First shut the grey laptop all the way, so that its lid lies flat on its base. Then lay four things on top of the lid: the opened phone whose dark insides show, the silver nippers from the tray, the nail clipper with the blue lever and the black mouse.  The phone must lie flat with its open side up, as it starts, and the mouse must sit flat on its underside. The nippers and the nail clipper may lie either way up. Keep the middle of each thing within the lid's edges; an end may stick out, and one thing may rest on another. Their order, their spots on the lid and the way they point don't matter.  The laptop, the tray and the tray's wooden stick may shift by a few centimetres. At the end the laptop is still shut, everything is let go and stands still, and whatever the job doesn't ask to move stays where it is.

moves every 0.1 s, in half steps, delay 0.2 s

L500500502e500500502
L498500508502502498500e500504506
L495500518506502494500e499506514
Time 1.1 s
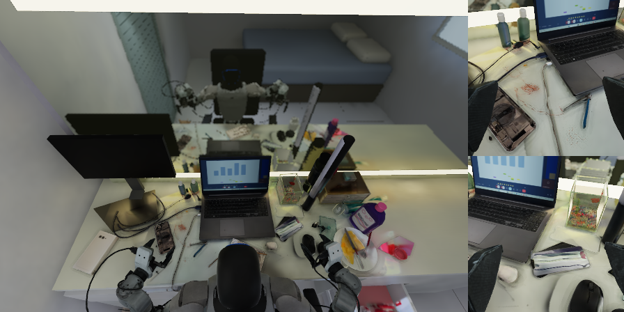C549 R572698317462529588592502539083e574710248 L434703315534529589594496465083e432720255

L493500530508504490500e499510522
L492500542509504488500e499512530
L492502552509506486500e498512538
L495504562511506483500e500514544
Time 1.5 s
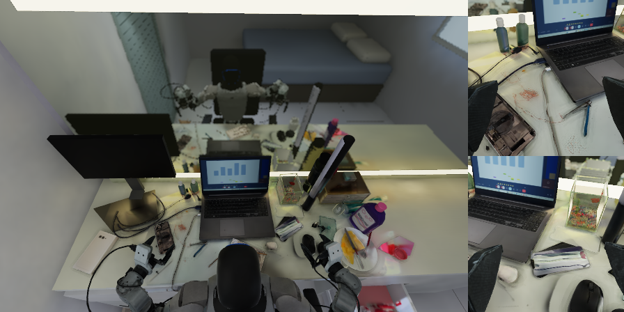C549 R572698317462529588592502539083e574710248 L433703318537524590593492463083e433721258

L498508574509506482500e500514550
L502510584509506482500e503512556
L508510594507508484500e503508562
L519512601505510486500e505504566
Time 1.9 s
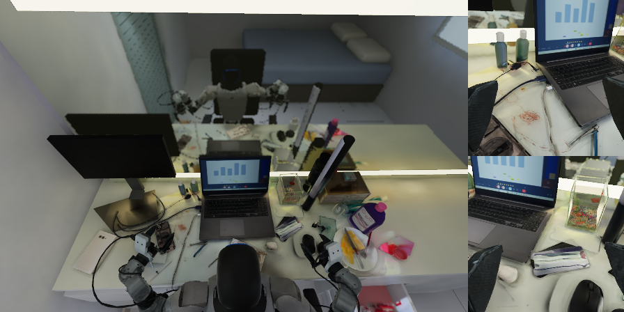C549 R572698317462529588592502539083e574710248 L432703330541514590591485461083e433724266

L527514609503508488500e505500568
L537518614502508490500e509498570
L548514616500508492500e511492572
L560514615498508496500e514488573
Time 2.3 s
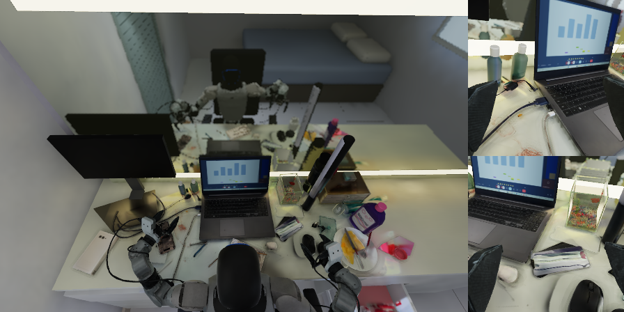C549 R572698317462529588592502539083e574710248 L434705348546506589587477457083e434724278

L563512611498506502500e515482571
L569512605498506506500e517478567
L569506599499502512500e517474565
L568504591499500516500e519470561
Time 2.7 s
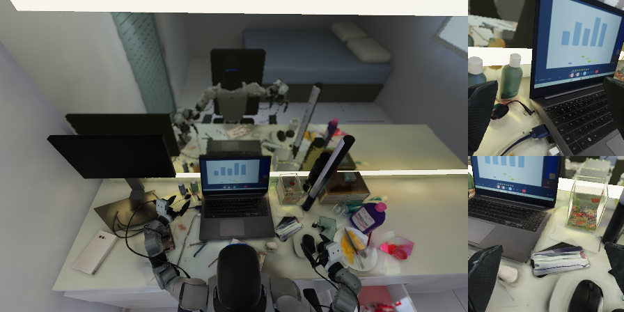C549 R572698317462529588592502539083e574710248 L444709368549507587585473454083e436722290

L564498583501500518500e519466557
L560496575503498520500e519466553
L551488568505496522500e518464547
L545482558507496522500e518466541
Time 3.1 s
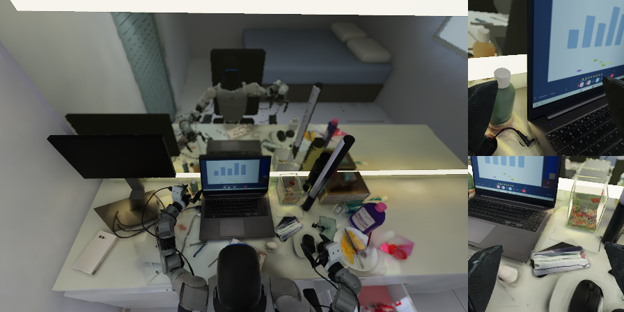C549 R572698317462529588592502539083e574710248 L454712384548514587587479456083e439718300

L536478548507496520500e516466535
L528474541509496518500e513470529
L524470533511496516500e513474523
L519468525511498512500e511478520
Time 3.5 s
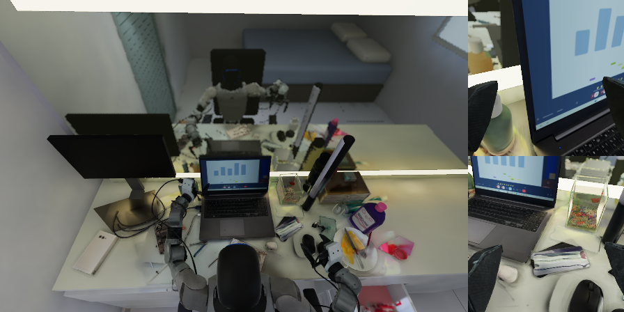C549 R572698317462529588592502539083e574710248 L460714393543521588590491458083e442713307

L517466517510500508500e507484514
L512464509510500504500e504488510
L512464505510502502500
L512460505510502500500
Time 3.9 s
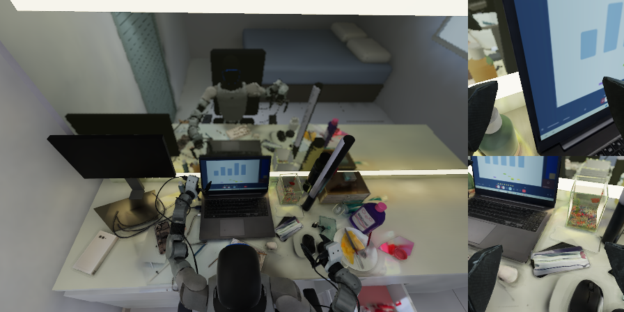C549 R572698317462529588592502539083e574710248 L462715396539524589592497461083e443710309

L514460503510504500500
L514460503510504500500
L510470502508504500500
L506480502
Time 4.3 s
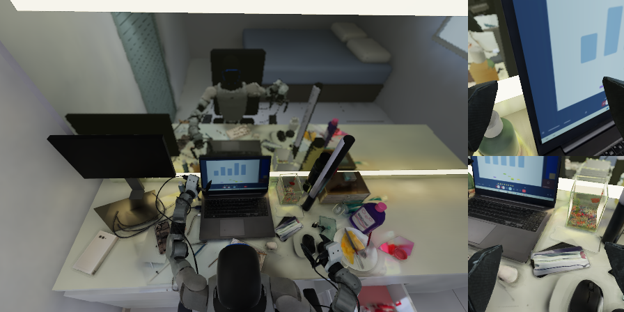C549 R572698317462529588592502539083e574710248 L462713397539522589592498461083e443710310

L502488502
L500492502
hold
hold
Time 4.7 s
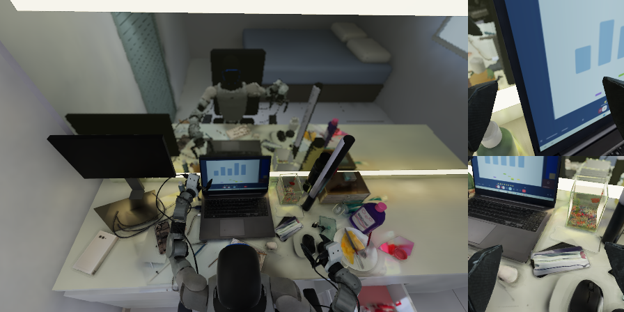C549 R572698317462529588592502539083e574710248 L463710397539520590592499460083e443709310

hold
hold
R500502502e500502502
R498508506498498502500e500504506
R497518514496498504500e503510512
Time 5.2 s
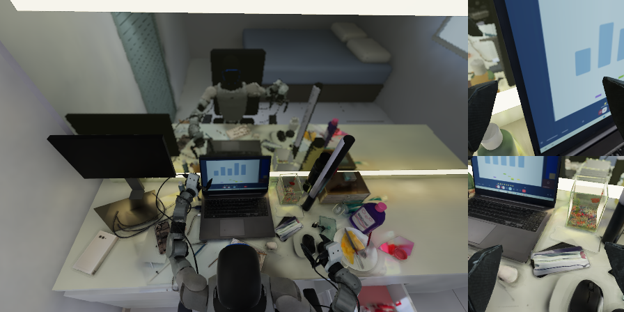C549 R572698317462529588592502539083e574710248 L463710397539520590592499460083e443709310

R495528524494498506500e503514520
R491538530490496508500e505518526
R484548537488492511500e506520534
R478556543484490509500e504522538
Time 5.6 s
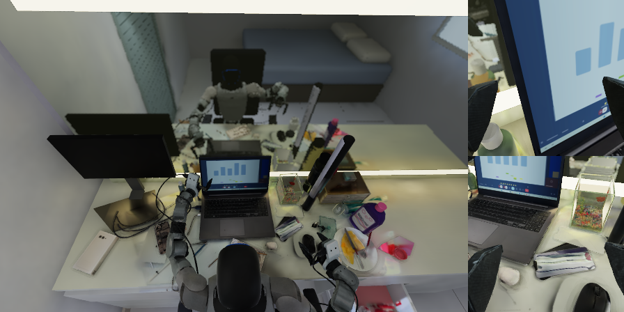C549 R571701320459529587591506541083e575712251 L463710397539520590592499460083e443709310

R468560548482488507500e504522544
R458566550480486505500e504522550
R448566551480482501500e503522554
R442568551480480497500e501520556
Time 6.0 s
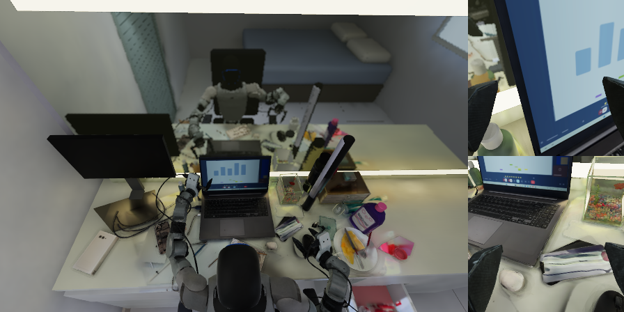C549 R567710328452533581588515546083e575716258 L463710397539520590592499460083e443709310

R434568549480478493500e499516558
R428564545481476489500e497514560
R426560540483476485500e495510560
R428556533487474479500e493508560
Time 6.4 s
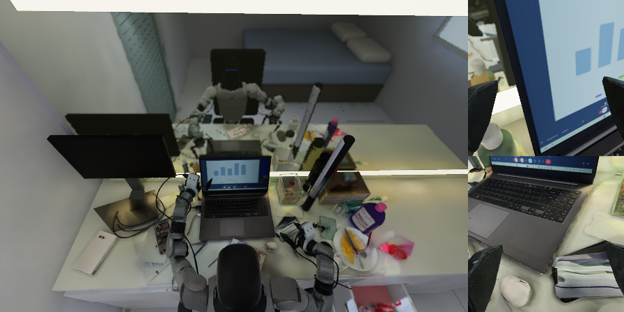C549 R556721337442541571581520555083e575719268 L463710397539520590592499460083e443709310

R429552529489474477500e491504559
R433546525493476474500e491502557
R437542521495476474500e490498553
R445534519497478472500e490496549
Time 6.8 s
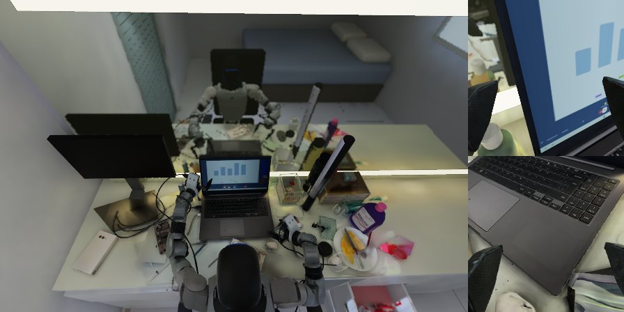C549 R543730343438553558574516565083e574721278 L463710397539520590592499460083e443709310

R453528516499480474500e490494547
R463522514503484476500e492494538
R470516509503488480500e493494530
R478508509505490484500e493494524
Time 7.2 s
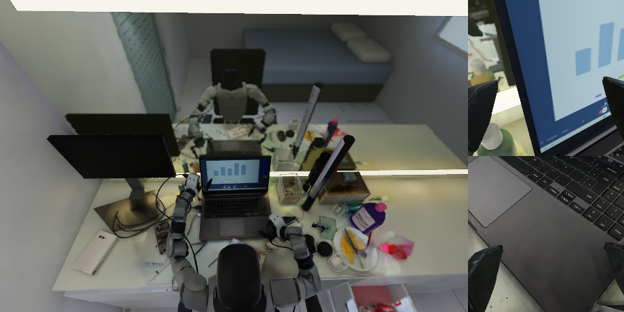C549 R534736345439563548567509574083e572721286 L463710397539520590592499460083e443709310

R486500509505492488500e495496518
R494494508506496492500e497496512
R496490508506498496500
R496490508
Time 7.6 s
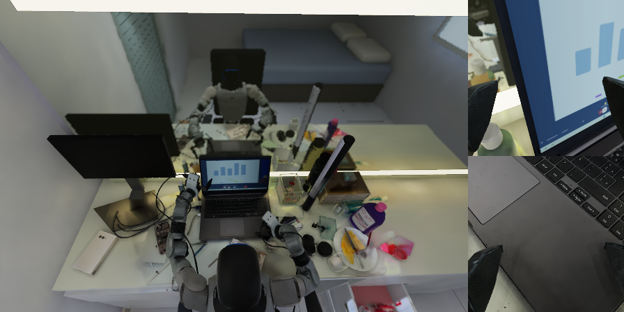C549 R531740346442568544563504578083e572720289 L463710397539520590592499460083e443709310

R498488508506500500500
R496486508506500500500
R498488506
R498490506
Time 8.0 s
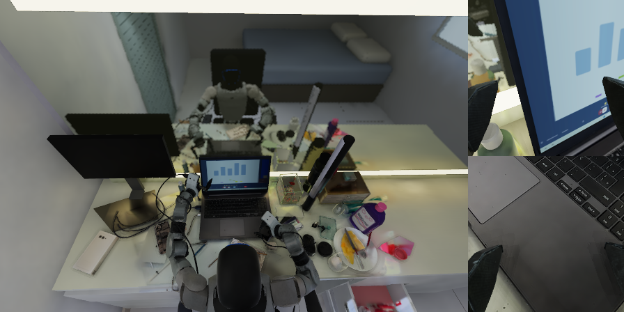C549 R530740346442569544563503578083e571720290 L463710397539520590592499460083e443709310

R500494504
R500496502
hold
hold
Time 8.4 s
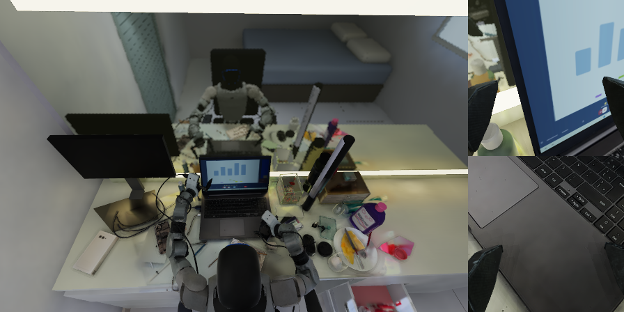C549 R530738347442568545563502578083e571720290 L463710397539520590592499460083e443709310

hold
hold
R500510500 L502504510
R500520500 L503506522
R500528500 L505510530
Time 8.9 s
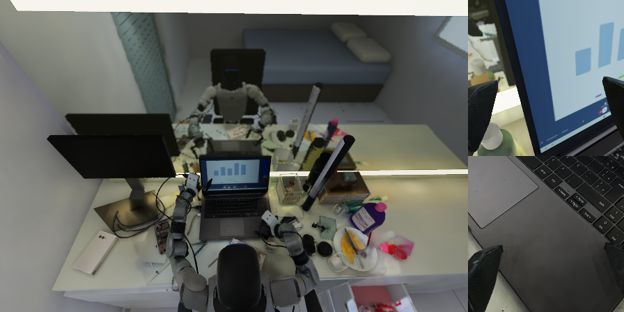C549 R530738347442568545563501578083e571720290 L463710398539520590592499460083e444709311

R500532500 L501514530
R500532500 L499518530
R500532498 L499518530
R502530498500498498500 L509514522
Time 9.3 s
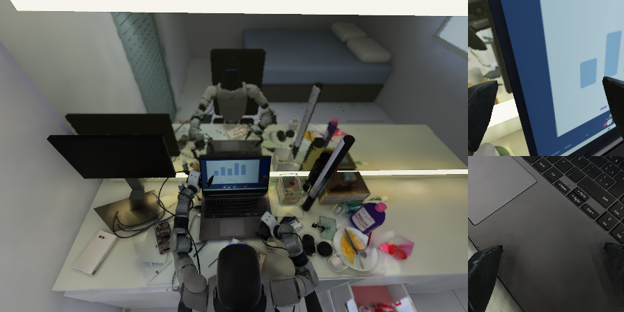C549 R530742347442567546563501578083e571721289 L464710403540519590591499460083e448706314

R500528498 L515518513498502502500
R500522496 L524512507498508502500
R504522494494502498500 L528506505500510502500
R506522490492502498500 L520502491500516504500
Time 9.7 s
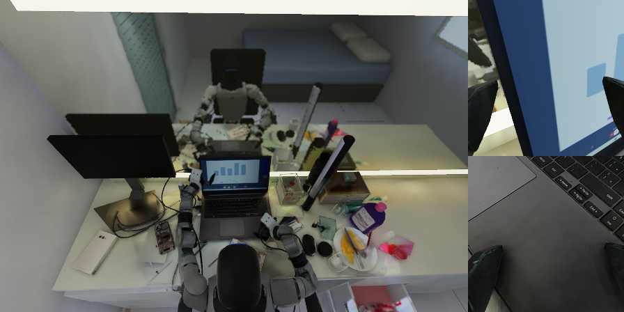C549 R530744348441566547562499579083e570722287 L467711406541519589591498459083e452702318

R506522490492502498500 L511498477500522504500
R506522490490502498500 L510492467498526504500
R508522490490502498500 L508488466498528502500
R508522490490504496500 L516486463498530502500
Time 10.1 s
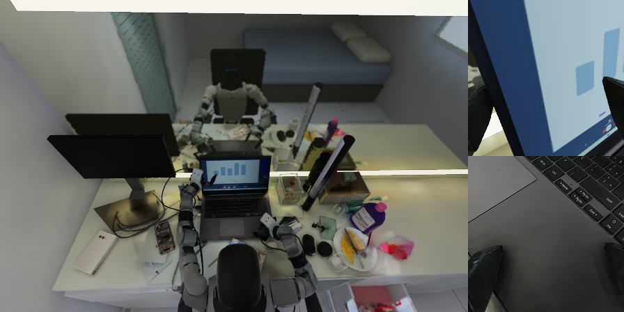C549 R529744348441565548561498579083e570722287 L468711405547519586588499452083e453700318

R508522490490504496500 L518486463500530500500
R508522490490504496500 L520484463500528500500
R506520490492502498500 L522482461498528502500
R506520490492502498500 L524484459496530502500
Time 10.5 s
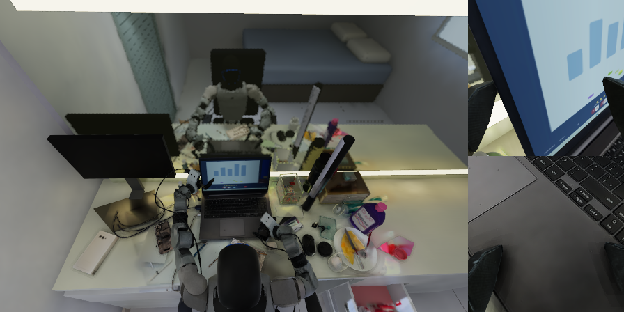C549 R529744348440565547561498579083e570722287 L466710400557522580582499442083e449700316

R506522490492502498500 L526484459498530502500
R508522490490504496500 L526484459498528502500
R508522490490504496500 L528484457496528502500
R508522490490504496500 L530484457494528502500
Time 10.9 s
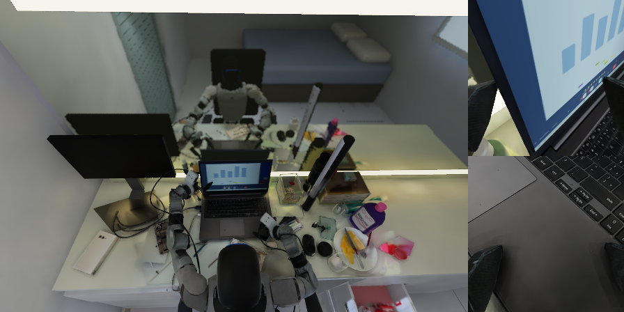C549 R529744348440565548561498579083e570722287 L466709394564525573575499434083e445700315

R506522490492502498500 L530484457494528502500
R506522490492502498500 L532484454496528504500
R506522490492502496500 L532484454496526504500
R508522490490504496500 L534482452494526504500
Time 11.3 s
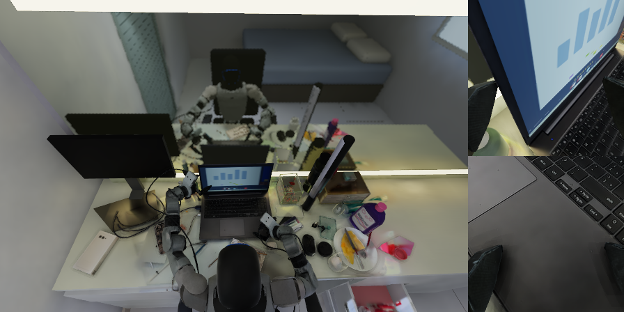C549 R529744348440565548561498579083e570722287 L465708388568532565569499428083e442699312

R508522490490504496500 L534482452494526502500
R508522490490502496500 L536484452494528502500
R506522490492502496500 L536486450496528502500
R506520490492502498500 L536486450494526504500
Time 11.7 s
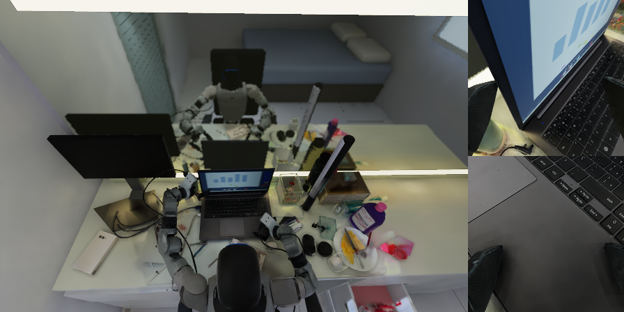C549 R529744348440565547561498579083e570722287 L465708383570539560566500425083e439698310

R508522490490504498500 L536486450494526502500
R508510490490504496500 L536488450494526502500
R508498490490504496500 L536488450496526502500
R513494481490506496500 L534490448494526502500
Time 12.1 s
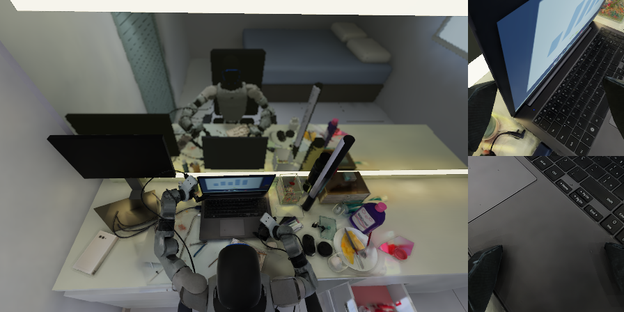C549 R529744348441565547561498579083e570722287 L465708377570545555561500421083e436697308

R515490475492508496500 L534494448494524502500
R513486471494508496500 L532498448492524502500
R515486471494508496500 L530500451492522502500
R519488471494508496500 L526506453492520502500
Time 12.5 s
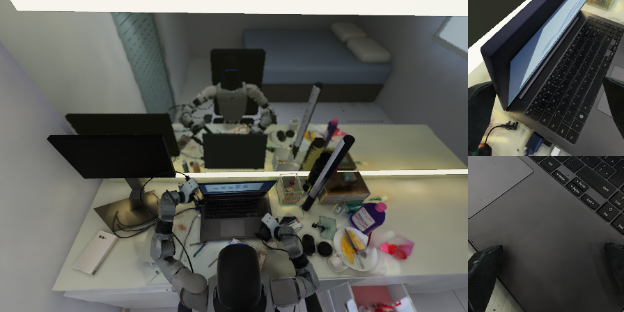C549 R532742345446569547565500576083e571721287 L467707371571551548555502417083e433696305

R521490473494510496500 L522512453490518502500
R521490475492510496500 L518516455490516500500
R521490475492508496500 L518516455490514500500
R523490475492508496500 L516518457490512500500
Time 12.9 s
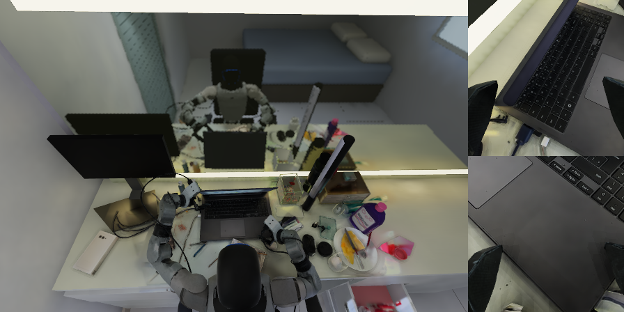C549 R535740342450572549569499572083e572721286 L468708365571555543551502414083e432696303

R525492477492508496500 L514518457490512502500
R525494477492510496500 L510518459490512502500
R525494479492510496500 L508518460490510502500
R527494479492508496495 L506520462490508502500
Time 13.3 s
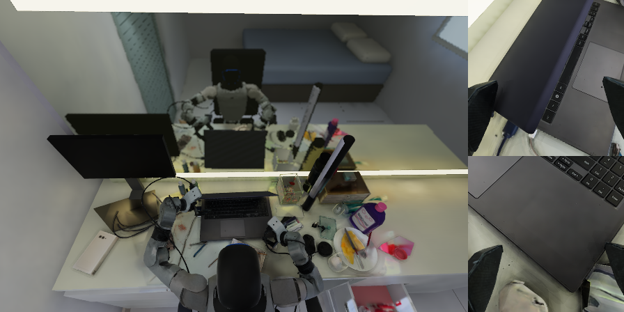C549 R540738338456575550574499567083e575719285 L469711359571560537546501411083e429696300

R529494481490510496495 L506524464490508502500
R525494481490510496500 L504524466490508502500
R523496479488510501500 L502524468490508502500
R523496481488508503500 L502526466490506504500
